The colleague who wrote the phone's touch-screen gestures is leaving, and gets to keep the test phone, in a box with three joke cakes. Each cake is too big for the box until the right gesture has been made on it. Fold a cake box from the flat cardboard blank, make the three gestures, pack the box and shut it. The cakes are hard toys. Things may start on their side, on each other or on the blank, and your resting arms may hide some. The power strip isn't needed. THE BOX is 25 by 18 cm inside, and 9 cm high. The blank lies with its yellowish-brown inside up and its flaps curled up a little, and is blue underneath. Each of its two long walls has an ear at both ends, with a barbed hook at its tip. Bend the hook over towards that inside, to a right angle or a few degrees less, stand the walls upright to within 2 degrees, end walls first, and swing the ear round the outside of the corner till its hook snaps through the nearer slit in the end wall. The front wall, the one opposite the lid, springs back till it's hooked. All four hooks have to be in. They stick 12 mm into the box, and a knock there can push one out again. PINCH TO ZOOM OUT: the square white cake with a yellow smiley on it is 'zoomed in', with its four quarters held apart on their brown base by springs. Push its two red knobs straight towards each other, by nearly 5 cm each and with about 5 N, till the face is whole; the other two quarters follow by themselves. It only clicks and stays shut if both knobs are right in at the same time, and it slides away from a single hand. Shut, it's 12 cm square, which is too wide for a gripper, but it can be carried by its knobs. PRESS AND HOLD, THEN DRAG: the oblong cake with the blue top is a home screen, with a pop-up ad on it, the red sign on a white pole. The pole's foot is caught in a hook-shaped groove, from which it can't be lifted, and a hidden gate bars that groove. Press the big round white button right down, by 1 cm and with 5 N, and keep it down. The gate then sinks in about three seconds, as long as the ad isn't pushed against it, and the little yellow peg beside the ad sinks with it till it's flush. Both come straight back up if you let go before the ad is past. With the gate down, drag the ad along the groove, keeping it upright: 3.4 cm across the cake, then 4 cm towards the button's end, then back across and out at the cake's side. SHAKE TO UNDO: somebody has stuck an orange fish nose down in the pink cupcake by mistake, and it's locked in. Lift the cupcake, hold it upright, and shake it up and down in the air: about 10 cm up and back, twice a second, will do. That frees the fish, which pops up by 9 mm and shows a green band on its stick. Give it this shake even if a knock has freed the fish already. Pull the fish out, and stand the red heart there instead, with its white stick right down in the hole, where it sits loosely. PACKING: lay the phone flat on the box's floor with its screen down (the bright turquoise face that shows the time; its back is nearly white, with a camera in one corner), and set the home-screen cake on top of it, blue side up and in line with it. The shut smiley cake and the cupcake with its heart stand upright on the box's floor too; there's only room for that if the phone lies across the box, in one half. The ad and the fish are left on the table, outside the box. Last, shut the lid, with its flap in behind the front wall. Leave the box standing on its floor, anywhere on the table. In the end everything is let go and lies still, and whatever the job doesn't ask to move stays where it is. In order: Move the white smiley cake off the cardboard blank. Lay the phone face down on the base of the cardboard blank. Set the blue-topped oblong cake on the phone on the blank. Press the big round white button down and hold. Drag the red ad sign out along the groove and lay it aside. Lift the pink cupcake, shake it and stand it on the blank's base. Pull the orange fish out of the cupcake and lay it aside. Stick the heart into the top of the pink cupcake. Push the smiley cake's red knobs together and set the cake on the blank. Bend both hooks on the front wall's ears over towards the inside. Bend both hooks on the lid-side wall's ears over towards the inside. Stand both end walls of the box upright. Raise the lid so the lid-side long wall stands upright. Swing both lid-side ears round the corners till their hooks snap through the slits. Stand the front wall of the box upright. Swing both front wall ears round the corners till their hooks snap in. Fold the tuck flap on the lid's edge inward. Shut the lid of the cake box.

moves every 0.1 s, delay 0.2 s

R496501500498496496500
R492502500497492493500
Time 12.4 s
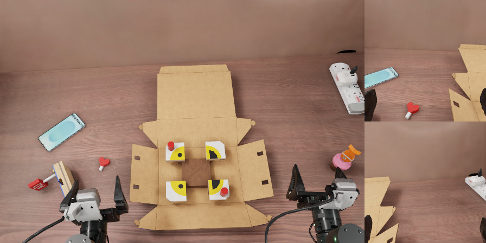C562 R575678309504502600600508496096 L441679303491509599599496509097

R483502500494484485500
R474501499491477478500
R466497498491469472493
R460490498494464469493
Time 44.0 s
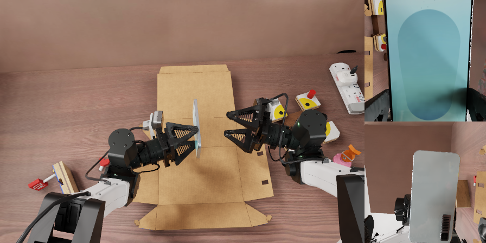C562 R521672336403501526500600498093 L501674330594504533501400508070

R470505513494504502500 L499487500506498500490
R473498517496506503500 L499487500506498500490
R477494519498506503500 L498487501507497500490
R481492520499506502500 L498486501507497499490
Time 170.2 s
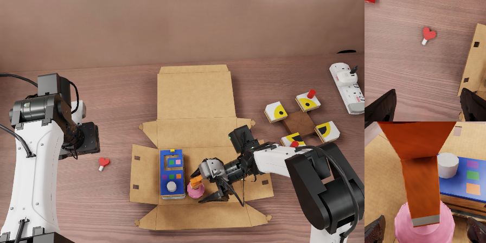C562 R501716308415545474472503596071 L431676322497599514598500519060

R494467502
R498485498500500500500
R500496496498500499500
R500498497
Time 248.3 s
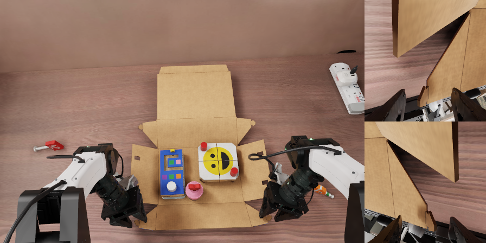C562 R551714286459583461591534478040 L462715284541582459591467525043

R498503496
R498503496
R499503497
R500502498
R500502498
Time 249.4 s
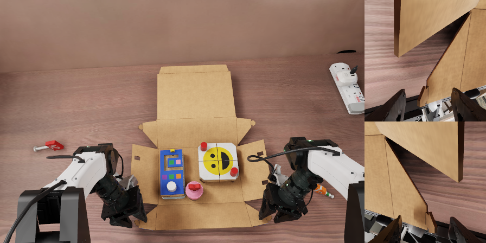C562 R550714285460582461591534478040 L462715284541582459591467526043

R500501499499499500485 L500500500501500500482
hold
hold
hold
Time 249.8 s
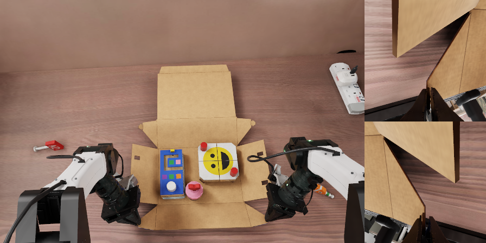C562 R550714285460583460591534478003 L462715284541582459591467525005

R500501500499498497498 L501499499500502503497
R500501500499495494498 L501499499500504506497
R500500501499492489498 L501499500500507511497
R500499502499491486498 L501498501500510515497
R500498503499491484498 L501498501500511517497
R500498503499492483498 L501499501500511518497
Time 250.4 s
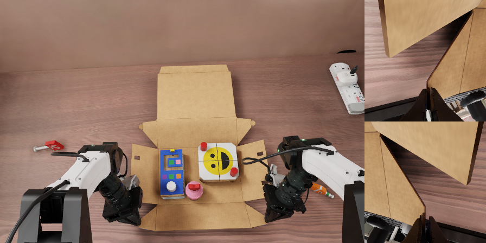C562 R550715285469585458595527486003 L462715284533584457594473521004

R500498504500492483498 L500500501499510518497
R500498504500492483498 L500501500499510518497
R500498505501492483498 L499502500499511518497
R500499505501491483498 L499504499499511519497
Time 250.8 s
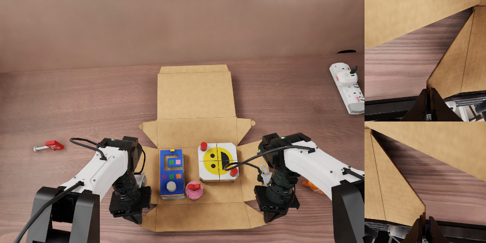C562 R550714284490588454600509497003 L463714285513588455599490509004

R500499504501492487498 L498504499499509516497
R501500505501494490498 L497505499499507513497
R501499505501496495498 L499503500499505507500
R501499505501497497498 L499503500498504505500
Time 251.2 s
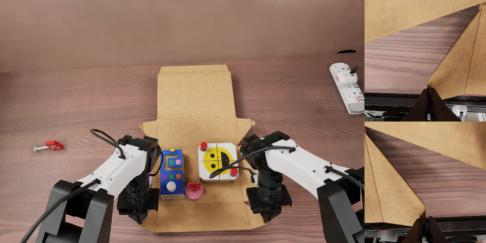C562 R550714284509588454600493506002 L464714285493589454600507499003

R501499505501497499498 L499503501498503503500
R501499505 L499503501498503502499
R501499505 L499503501499502502499
R501499505 L499503501499502502499
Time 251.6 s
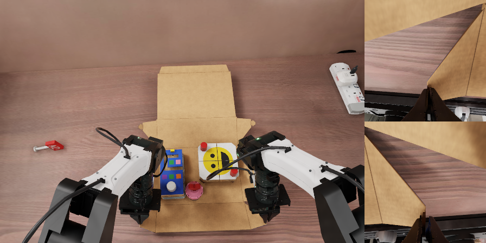C562 R550714284512588454599490507002 L464714285489588454599511498003

R501499505 L499503500499502502499
R500500505 L499503500499502502499
R500500504 L499503501499502502499
R500500504 L499503501499503502499
R500500504 L499503501499503502499
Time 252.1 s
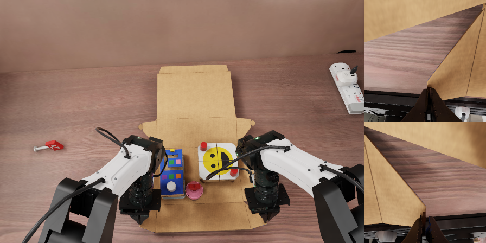C562 R550714285513588454599489508002 L463714285489588454599511498003

R500500504 L499503501499503502499
R500500504 L499503501499503502499
R500500504 L499503501499502502499
R500500503 L499502501
R500500503 L499502501
R500500503 L499502501
R500500503 L499502501
R500500503 L499502501
R500500503 L499502501
R500500502 L499502501
R500499502501499500528 L499502501499502501529
R501499502501499500528 L499502501499502501529
R501500500500501499518 L499501502500502500518
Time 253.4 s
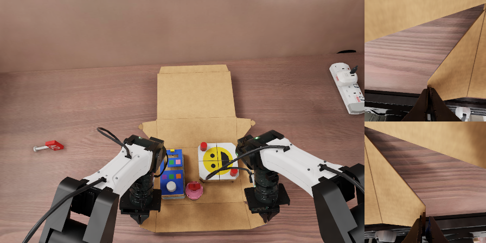C562 R550714285513588454599489508002 L463714285488588454599512497003

R502500496499503498500 L499498503
R502500496499504498500 L500498503
R502500496499505498500 L499498503
R501491502500506499500 L501489509502500499500
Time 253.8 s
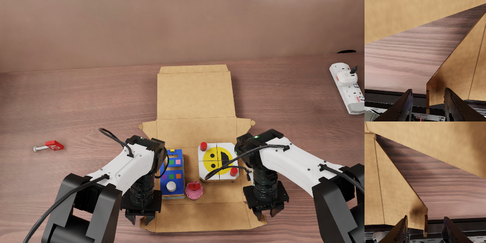C562 R549714287513589456599491513029 L463715284487587452599512496030

R500483507500506500500 L502481514503500497500
R501475517503507503500 L501473525506499495500
R502473523505507505500 L500471531508499492500
R506478542514507511505 L496475551517499487500
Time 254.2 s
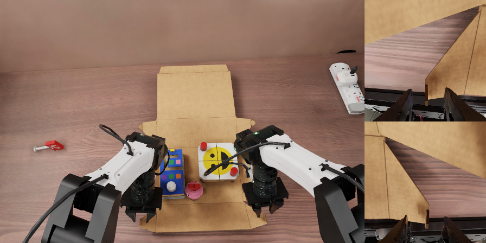C562 R548711289512590458599493514029 L464712286488588453599512496030

R507483558523505516505 L492480567526501483500
R510486569528504519506 L489483578531502480507
R510484570528502520500 L488482580532504480507
R509488568526501521505 L488483578531505480507
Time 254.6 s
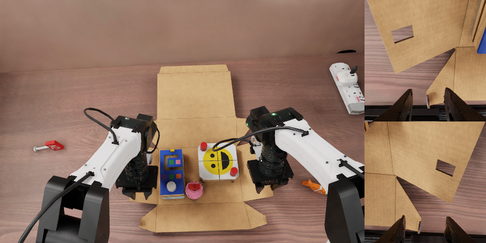C562 R550706307501597475599502511034 L463708303500595470600500500032

R508492566524500521500 L490486576530506480500
R506496561522499522505 L491488571528506480506
R503500557520499522500 L493489567527506481500
R500500545515499521500 L495488556523505483500
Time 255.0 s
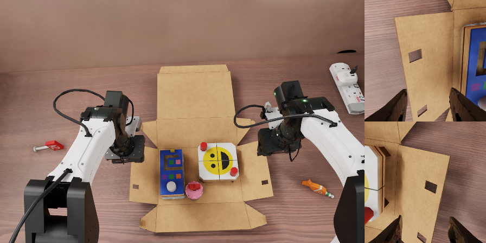C562 R554703334481598511597517516040 L458706330519598506598481495041

R498497536512500519500 L497486547520505485500
R496495523508500516500 L499487533514504488500
R495495514505501514500 L499488523510503491500
R496497505501502511500 L499488514507502495500
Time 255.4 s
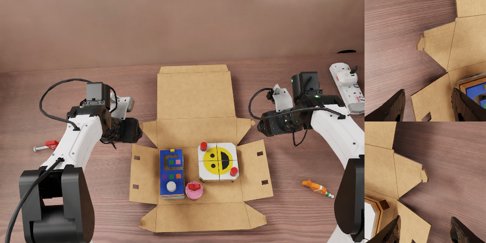C562 R556704352466589531593527525042 L456705348534590528594469486044

R497498500498503509500 L497488510506501497500
R499500498497504507500 L495489508505501498500
R500500498497504506500 L494490507504500499500
R500500498497504506500 L494490506503500499500
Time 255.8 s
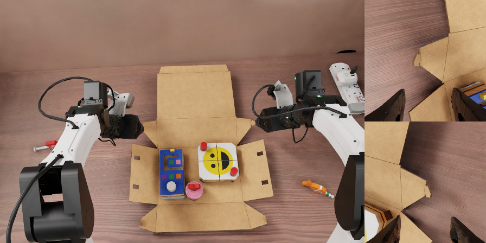C562 R554703355461585535591530528042 L457705351539586531592465483044

R500500498497504506500 L494490506503500499500
R500500498497504506500 L493490507504500499500
R500500498497504506500 L493491506503500499500
R501500498497505506500 L493491506503500500500
R501500498497504505500 L494491506503500500500
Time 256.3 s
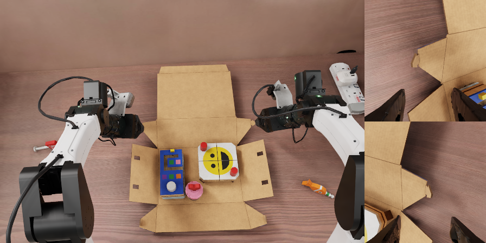C562 R554703355460585534591531529042 L457704351540586532592464482044

R500501498497504504500 L494491506503500500500
R499501498497503503500 L494491506503500500500
R500501498497503503500 L493491506503499500500
R500501498497503503500 L493491506503499500500
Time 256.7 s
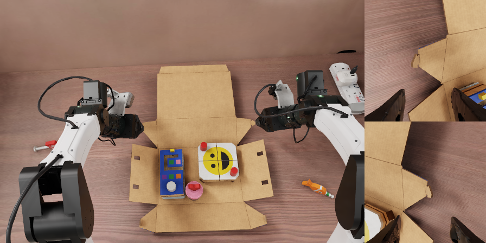C562 R554703355459584534590533528042 L457704351540586532592464482044

R500501497497503503500 L494493504
R500501497498503503500 L495494504
R500501497498503502500 L495494504
R500501497497503502500 L495494504
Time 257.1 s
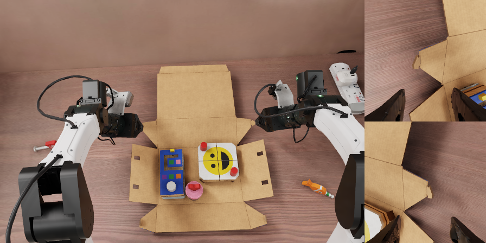C562 R554703355458584534590534528042 L457704352540586532592464482044

R501501497497503502500 L495494504
R501501497497503502500 L495494504
R501501497497503502500 L496494503
R500501497498503502500 L498495502
R500501498498503502500 L499496501
R501501497497503502500 L500496501
R501501497497503502500 L500496501
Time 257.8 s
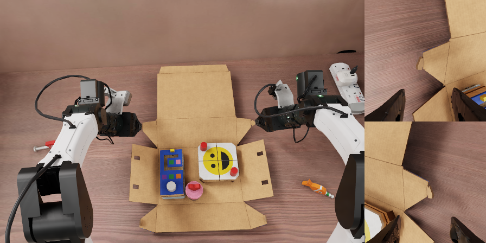C562 R554703355458584534590534528042 L456703352540586534592464482044

R501501498498503502500 L500496501
R501501497498504502500 L500496501
R501501497497503502500 L500496501
R500501497497503502500 L500496501
R500501497497503502500 L500496501
R501501497497503502500 L500496501
R501501497497503502500 L499496501
R501501497498503502500 L499497501
R500501497497503502500 L500497500
R501501497497503502500 L500498500
R500501497497503502500
R500501497497503502500 L500498500
R501501497498503502500
R501501497497503502500 L500498500
R501501497497503502500
R497511500496503502500 L502507503500501499500
R494520502495503503500 L504516506499501499500
R490526505496503503500 L507523509
R488525506496503503500 L509531509497501499500
R487520502496503502500 L511531505495501499500
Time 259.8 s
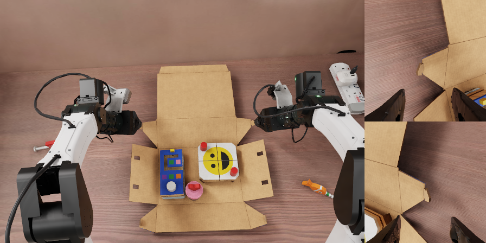C562 R554706357458584534590534527042 L456703355540584536592465481044

R488517500496503502500 L510526503495500499500
R491514500497503501500 L511522503497500499500
R493514499497503501500 L512521503
R494514498496503501500 L512522500496500499500
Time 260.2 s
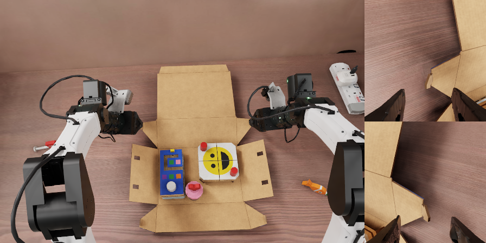C562 R551711360457584534590535527042 L456708357540584535591464481044

R495513498496503501500 L511523498495500500500
R496511497496503501500 L510520497495500500500
R497507496497503500500 L509517496495500500500
R497505496497503500500 L508516496495500500500
